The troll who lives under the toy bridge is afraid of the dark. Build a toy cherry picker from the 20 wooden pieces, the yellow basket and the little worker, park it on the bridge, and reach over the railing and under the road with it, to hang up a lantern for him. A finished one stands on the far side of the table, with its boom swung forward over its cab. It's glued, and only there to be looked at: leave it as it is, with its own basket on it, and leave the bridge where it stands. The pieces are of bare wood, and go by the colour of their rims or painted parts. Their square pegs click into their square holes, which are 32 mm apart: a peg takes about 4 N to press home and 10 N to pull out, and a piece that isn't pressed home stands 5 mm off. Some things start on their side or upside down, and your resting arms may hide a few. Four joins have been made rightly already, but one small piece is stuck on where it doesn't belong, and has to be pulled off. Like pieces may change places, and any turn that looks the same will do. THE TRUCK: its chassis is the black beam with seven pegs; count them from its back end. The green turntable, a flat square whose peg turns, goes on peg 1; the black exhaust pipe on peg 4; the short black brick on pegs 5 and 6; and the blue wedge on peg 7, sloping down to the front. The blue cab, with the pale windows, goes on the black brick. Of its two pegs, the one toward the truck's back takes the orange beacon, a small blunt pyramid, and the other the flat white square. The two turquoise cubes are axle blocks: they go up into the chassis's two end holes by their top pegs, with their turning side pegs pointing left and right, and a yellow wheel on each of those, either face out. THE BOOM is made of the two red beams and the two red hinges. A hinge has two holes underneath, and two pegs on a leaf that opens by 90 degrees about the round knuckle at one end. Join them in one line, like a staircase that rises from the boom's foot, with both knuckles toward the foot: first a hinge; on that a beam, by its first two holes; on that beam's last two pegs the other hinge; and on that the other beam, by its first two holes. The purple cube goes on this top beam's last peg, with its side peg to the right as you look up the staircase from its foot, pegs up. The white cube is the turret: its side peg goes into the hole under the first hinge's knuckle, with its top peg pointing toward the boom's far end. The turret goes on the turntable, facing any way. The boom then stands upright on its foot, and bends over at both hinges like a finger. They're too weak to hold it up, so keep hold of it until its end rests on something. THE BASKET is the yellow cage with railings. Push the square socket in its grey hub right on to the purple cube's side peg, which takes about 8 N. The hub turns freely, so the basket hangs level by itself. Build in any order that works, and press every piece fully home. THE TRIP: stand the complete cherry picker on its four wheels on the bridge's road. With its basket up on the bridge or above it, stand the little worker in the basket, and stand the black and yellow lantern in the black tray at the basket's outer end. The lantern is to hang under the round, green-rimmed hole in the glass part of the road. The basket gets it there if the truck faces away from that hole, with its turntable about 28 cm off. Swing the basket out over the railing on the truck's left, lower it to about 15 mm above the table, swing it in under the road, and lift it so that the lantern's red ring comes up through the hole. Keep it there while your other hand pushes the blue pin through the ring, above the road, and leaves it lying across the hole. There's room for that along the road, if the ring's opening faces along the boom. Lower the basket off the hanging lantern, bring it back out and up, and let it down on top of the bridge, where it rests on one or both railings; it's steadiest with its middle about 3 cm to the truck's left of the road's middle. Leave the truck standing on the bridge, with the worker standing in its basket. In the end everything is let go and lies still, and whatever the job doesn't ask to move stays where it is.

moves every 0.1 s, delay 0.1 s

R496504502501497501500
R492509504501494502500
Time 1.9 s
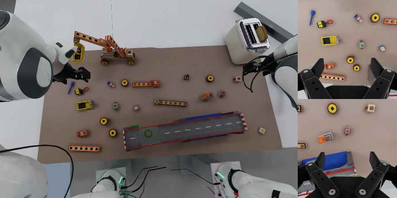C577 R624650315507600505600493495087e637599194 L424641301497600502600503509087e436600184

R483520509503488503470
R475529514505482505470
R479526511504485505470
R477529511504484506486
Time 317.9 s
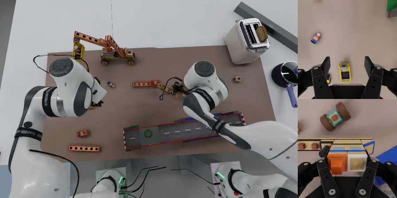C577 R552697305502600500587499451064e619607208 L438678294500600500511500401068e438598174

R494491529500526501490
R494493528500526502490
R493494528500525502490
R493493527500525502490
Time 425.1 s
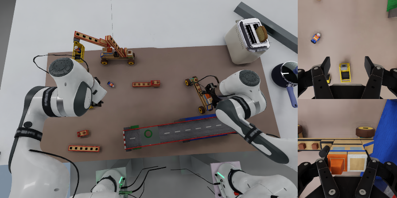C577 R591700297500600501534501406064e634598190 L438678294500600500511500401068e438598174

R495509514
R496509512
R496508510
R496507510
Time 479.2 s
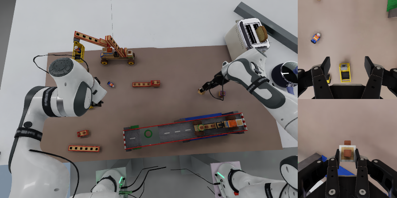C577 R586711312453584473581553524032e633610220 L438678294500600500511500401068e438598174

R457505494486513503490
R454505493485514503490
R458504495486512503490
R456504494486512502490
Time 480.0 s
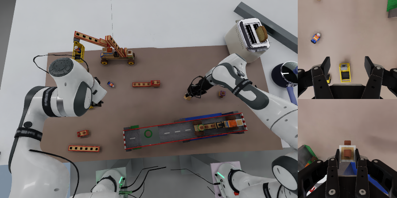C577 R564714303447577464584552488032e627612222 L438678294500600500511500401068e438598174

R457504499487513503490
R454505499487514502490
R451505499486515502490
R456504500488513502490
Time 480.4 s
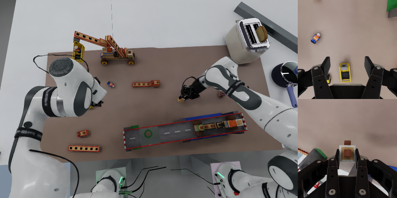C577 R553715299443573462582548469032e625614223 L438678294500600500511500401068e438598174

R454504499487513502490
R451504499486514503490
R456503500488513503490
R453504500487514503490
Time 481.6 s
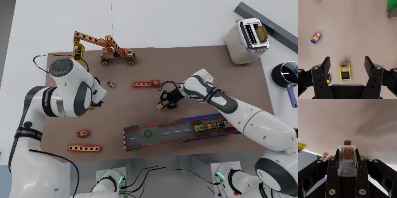C577 R518719289430561462562524425032e615618224 L438678294500600500511500401068e438598174

R455504498486514502490
R455503498487514502490
R456502500487513503490
R466500503491509503490
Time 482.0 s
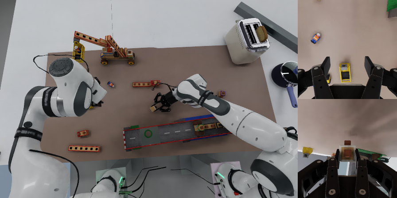C577 R507721285426557464552513415032e612620224 L438678294500600500511500401068e438598174

R470501505492508503490
R472501508493508504490
R471500508493508504490
R472501508494507504490
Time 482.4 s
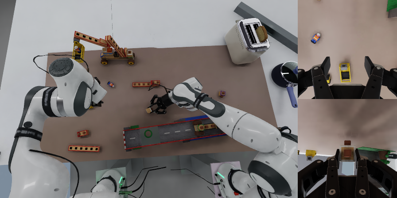C577 R502722282425556465546506411032e610621224 L438678294500600500511500401068e438598174

R474501508495506504490
R475500509495505505490
R478499511496504505490
R479500512497504505490
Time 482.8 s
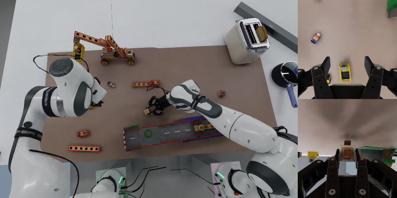C577 R498723281424555466542502409032e609621224 L438678294500600500511500401068e438598174

R479501513497505505490
R478502512497505505490
R480501511497504504490
R482499512497503504490
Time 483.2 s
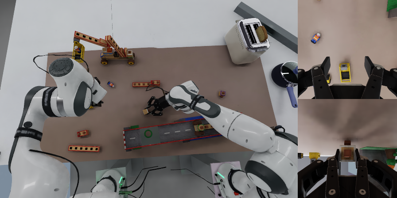C577 R497724281423554467540500408032e608622225 L438678294500600500511500401068e438598174

R483499512498503504490
R484499512499502505490
R484499512499502505490
R484499512499502505490
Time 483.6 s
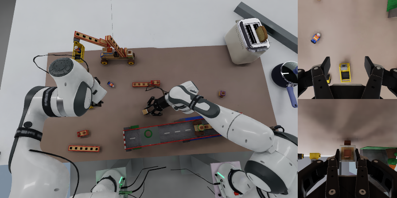C577 R496724281422554467539499408032e608622225 L438678294500600500511500401068e438598174

R486499512499502504490
R488499511500501504490
R489499510500501504490
R491499509500501503490
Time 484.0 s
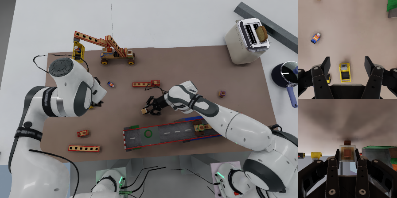C577 R494724282421552467538499408032e607624226 L438678294500600500511500401068e438598174

R494499506
R498498504
R500498501
R502498500
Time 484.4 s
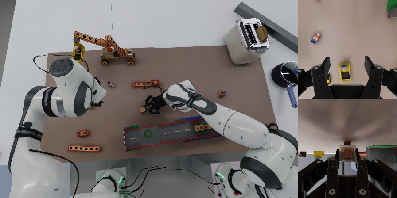C577 R492724284420551468537500407032e606626227 L438678294500600500511500401068e438598174

R503498499
R503498499
R502499499
R502499498
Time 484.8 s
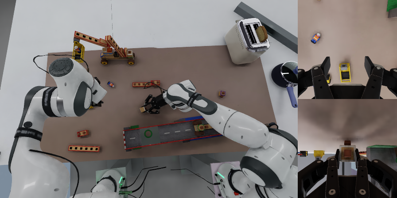C577 R492724284420550468537500407032e606626228 L438678294500600500511500401068e438598174

R502499498
R502499498
R502499498
R502499498
R502499498
R502499498
R502499498
R502501497
R502504497
R502505497
R502508497
R502509497
R501510497
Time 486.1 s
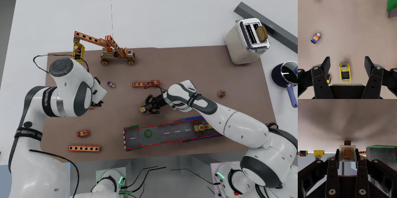C577 R492724284420550468537501407032e607626228 L438678294500600500511500401068e438598174

R501510497
R501510497
R501510497
R501510497
R501510497
R501510497
R501510497
R501510497
R501510497500500499516
R501510497500500499516
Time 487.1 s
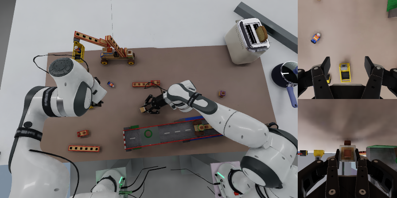C577 R492724284419550468537501407032e607626228 L438678294500600500511500401068e438598174

R501510497500500499516
R501509497500500499511
R498503501
R497499503
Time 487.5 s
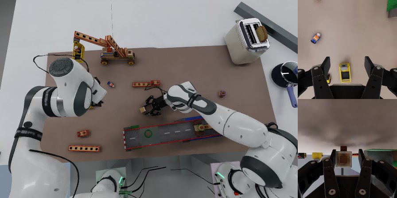C577 R493727282420551468538500407047e607626228 L438678294500600500511500401068e438598174

R497497504
R497496504
R497496504
R497497503
R498498502
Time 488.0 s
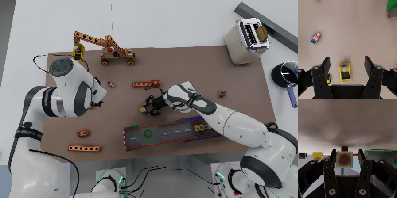C577 R493727283420551468537500407047e607626228 L438678294500600500511500401068e438598174

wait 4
R498500500
R497500500
R496499500499501500500
R495497501
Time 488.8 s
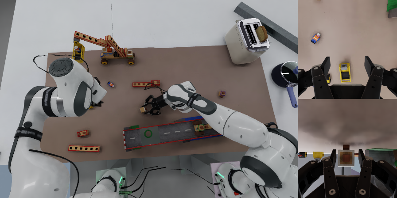C577 R492726283420550468537501407047e606626228 L438678294500600500511500401068e438598174

R495497501499502500500
R495498501
R497499501
R498500500
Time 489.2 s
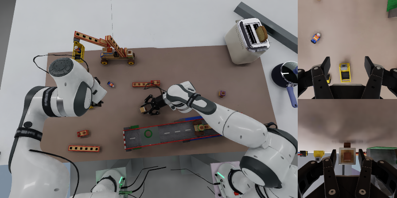C577 R491726284419550469537501407047e606626228 L438678294500600500511500401068e438598174

hold
hold
R499500500499501499460
R499500500499501499460
R500500500500501499460
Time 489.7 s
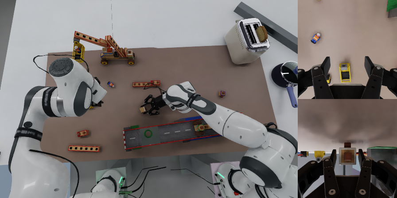C577 R491726284419550469536500407039e606626228 L438678294500600500511500401068e438598174

R500500500500500500468
R501500500500500500468
R501500500500500500468
hold
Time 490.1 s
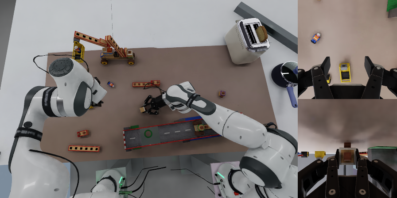C577 R491726284419550469535500406032e606626228 L438677294500600500511500401068e438598174

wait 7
R501494500 L500493500
R501489500 L500487500
R501479500501500498490 L497469498
R502469500502499496490 L495453495
R505471500505498492490 L492445493
R508477498507497488490 L490443491
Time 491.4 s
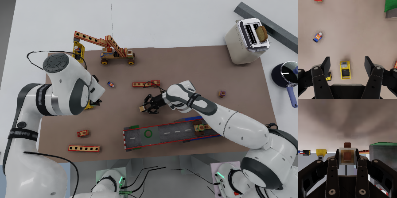C577 R490722285419551470534500406032e606625227 L438670294500600500512500401068e438598174

R509485498508497486490 L489447490
R510493499510496482490 L489456491
R512498500512495479490 L490463492
R513499502513495477490 L492477494
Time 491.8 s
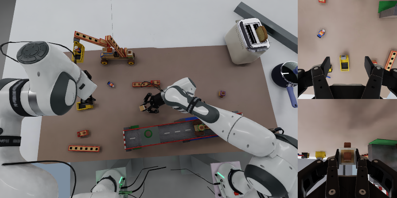C577 R491717285425560472536501407032e606621223 L436656292500600500513500401068e438598173

R513498503514496476490 L493487495
R513498505514496476490 L494495496
R514498505514496476490 L495499497
R514498506514496476490 L495499497
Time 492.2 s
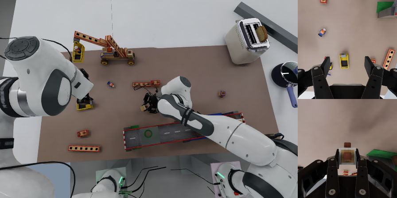C577 R494718286445581478541504409032e602620217 L435650292500600500513500401068e438598173

R515498507514496476490 L495499497
R516498506514495475490 L495499497
R517498507513495475490 L496499498
R517498508513496475490 L498499499
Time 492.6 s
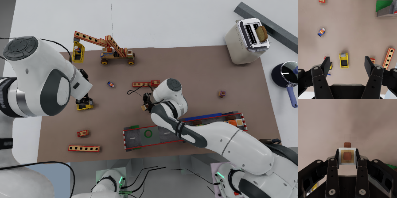C577 R496718287466593489546506412032e598620213 L435650291500600500512500401068e437598173

R516499510513496475490
R515502513514496474490
R514503514514496474490
R513504516514497474490
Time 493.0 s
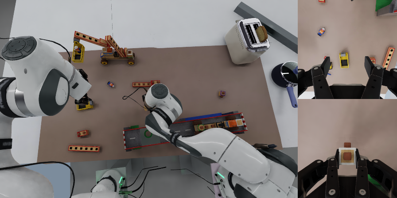C577 R500717287489599500552506415032e594621210 L434650291500600500511500401068e437598173

R513504516515497474490
R513503518515497474490
R513501518516497474490
R513501518516497475490
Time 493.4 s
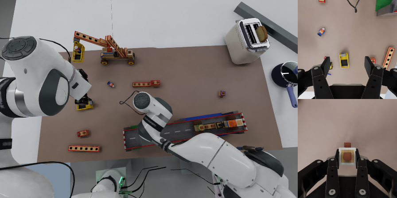C577 R503719288512599512556503417032e587626208 L434650291500600500511500401068e437598173

R513500519516497475490
R511503517513498480490
R509505517511499484490
R509505516509500488490
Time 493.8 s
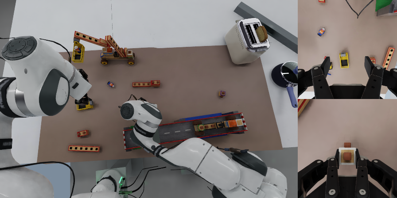C577 R505721289531592523560500420032e580633206 L434650291500600500511500401068e437598173

R510503516508500490490
R509501514506501493490
R508500512506501494490
R508500511505501495490
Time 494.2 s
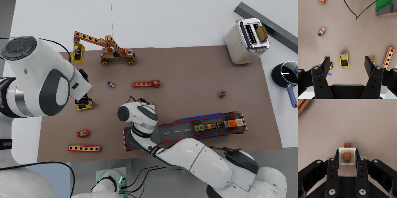C577 R505725291536590526561499421032e577637206 L434650291500600500511500401068e437598173

R508498510505501495490
R507496510505501495490
R507494511505500496490
R507493511505500496490
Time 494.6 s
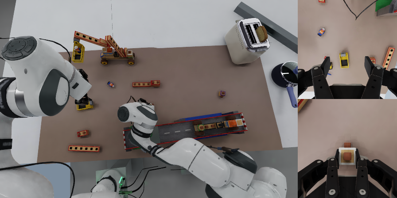C577 R505727291537589526560498420032e576638206 L434650291500600500511500401068e437598173

R507492510505500496490
R507492510505500496490
R505494508504501497490
R504496505502501498490
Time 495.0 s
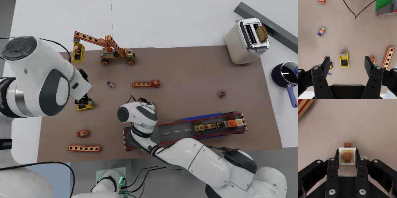C577 R506726293538588529561500420032e576638206 L434650291500600500511500401068e437598173

R502498502
hold
hold
hold
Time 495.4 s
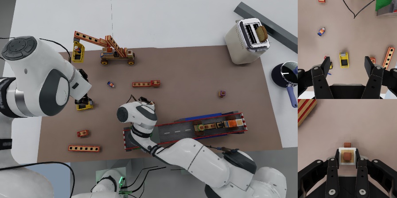C577 R507725293540587530560500420032e576639206 L434650291500600500511500401068e437598173

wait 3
R500502500
R500505501
R500507501
R500509501
R500508502
R499507502
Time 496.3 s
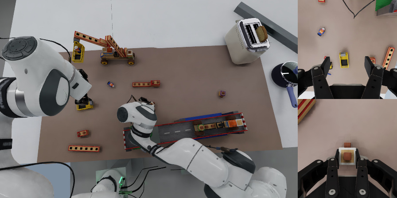C577 R507726293540587529560499420032e576639206 L434650291500600500511500401068e437598173

R499505502
R498503502
R498502502
R498502502
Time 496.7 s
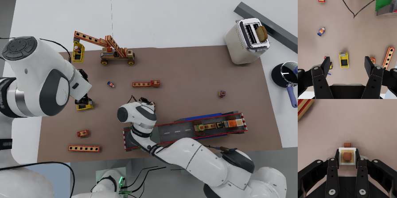C577 R508727293541586529560499420032e575640206 L434650291500600500511500401068e437598173

R498502502
R498502502
R499502502
R500502501
hold
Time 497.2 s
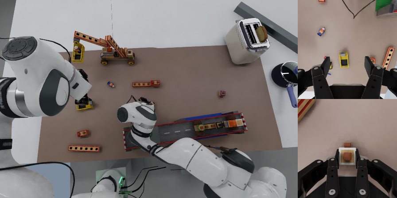C577 R507727294540587530560500420032e575640207 L434650291500600500511500401068e437598173

hold
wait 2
R501502500500500500515
R501502500500500500516
R501502500500500500516
